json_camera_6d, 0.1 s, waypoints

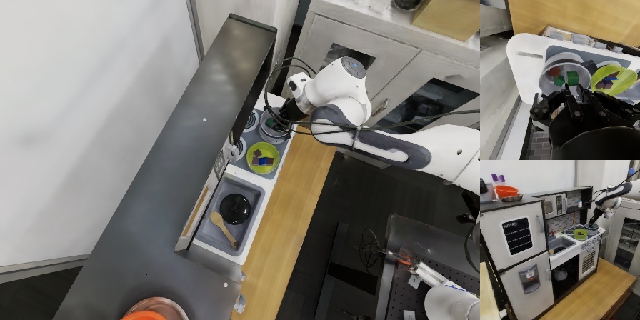R 133 -131 852, -41 26 88, -19 91 -36, 24. Camera 841, 0 -30 -95
{"arm": {"position": [0.133, -0.131, 0.852], "rotation": [0.893, 0.315, 0.321, -0.194, 0.914, -0.357], "gripper": 0.024}}

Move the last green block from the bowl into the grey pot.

{"arm": {"position": [0.132, -0.129, 0.862], "rotation": [0.897, 0.303, 0.321, -0.187, 0.919, -0.347], "gripper": 0.000}}
